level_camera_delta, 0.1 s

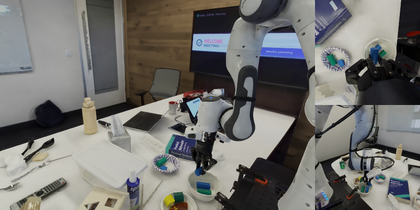R 215 545 649, 0 100 0, 55 0 -83, 29. Camera 645, 1 34 94, 100 -3 0

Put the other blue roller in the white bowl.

R499512497500501501471
